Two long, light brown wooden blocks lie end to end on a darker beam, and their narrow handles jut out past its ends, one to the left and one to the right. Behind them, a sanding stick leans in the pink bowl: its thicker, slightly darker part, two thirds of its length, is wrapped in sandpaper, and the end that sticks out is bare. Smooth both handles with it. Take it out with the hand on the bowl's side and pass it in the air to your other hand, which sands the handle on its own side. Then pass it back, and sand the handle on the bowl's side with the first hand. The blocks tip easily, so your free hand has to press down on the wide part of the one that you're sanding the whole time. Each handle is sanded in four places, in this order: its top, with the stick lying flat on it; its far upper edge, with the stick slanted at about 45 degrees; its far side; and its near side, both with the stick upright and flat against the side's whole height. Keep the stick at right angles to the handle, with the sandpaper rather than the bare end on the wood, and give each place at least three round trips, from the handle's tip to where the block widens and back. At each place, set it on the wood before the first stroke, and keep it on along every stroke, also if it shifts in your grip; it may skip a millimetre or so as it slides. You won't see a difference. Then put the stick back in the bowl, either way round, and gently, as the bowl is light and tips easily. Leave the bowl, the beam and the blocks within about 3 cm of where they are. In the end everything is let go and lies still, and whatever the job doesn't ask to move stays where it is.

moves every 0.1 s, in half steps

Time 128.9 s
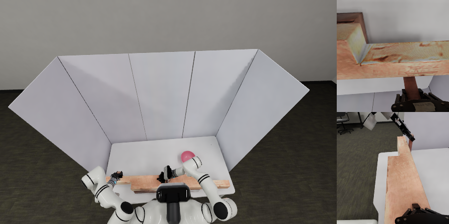C549 R479817337428570497496500600000e539707329 L397810349498573568400500497030e399698305

R506506498 L530500502
R506506498 L530500502
R506506498 L530500502
R506506498 L530500502
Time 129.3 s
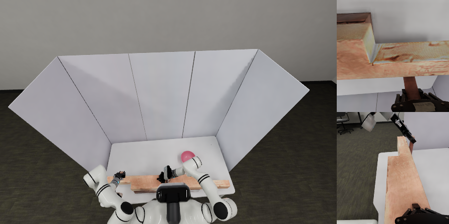C549 R479817337428570497496500600000e539707329 L403810349498573568400500497030e401698307

R506506498 L530500502
R506506498 L524500501
R506506498 L524500501
R506506498 L526500501
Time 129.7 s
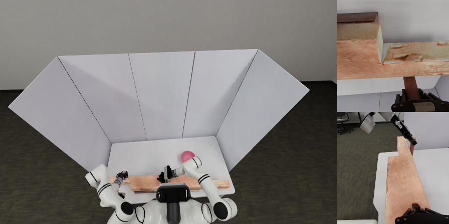C549 R479817337428570497496500600000e539707329 L408810349498573568400500497030e402699308

R506506498 L532500502
R506506498 L530500502
R506506498 L530502502498498500490
R506506498 L530502502
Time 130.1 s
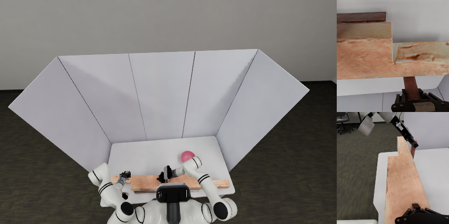C549 R479817337428570497496500600000e539707329 L414810350497574567400500496030e404700311

R506506498 L532500502
R506506498 L524500501
R506506498 L500500500
R506506498 L480500497
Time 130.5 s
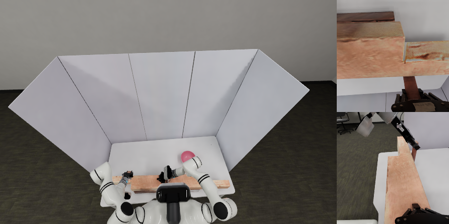C549 R479817337428570497496500600000e539707329 L418810350498574567400500497030e406701312

R506506498 L476500497
R506506498 L476500497
R506506498 L472502496
R506506498 L464502496498500500490
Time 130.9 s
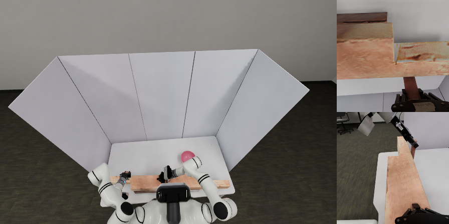C549 R479817337428570497496500600000e539707329 L414810350498574567400500497030e404700310

R506506498 L464500498
R506506498 L462498498
R506506498 L464500496
R506506498 L464500496
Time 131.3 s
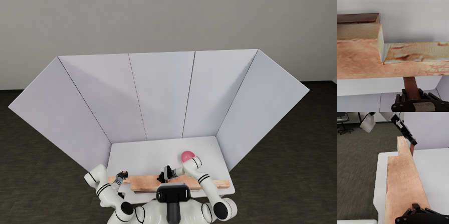C549 R479817337428570497496500600000e539707329 L407810349499574567400501497030e401698307

R506506498 L470500496
R506506498 L470500496498498502490
R506506498 L468500496
R506506498 L462500496
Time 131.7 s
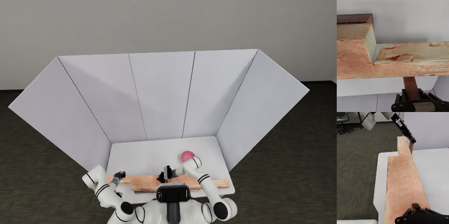C549 R479817337428570497496500600000e539707329 L402810349498575566400501497030e399696305

R506506498 L462500496
R506506498 L464500496
R506506498 L464500496
R506506498 L464500496
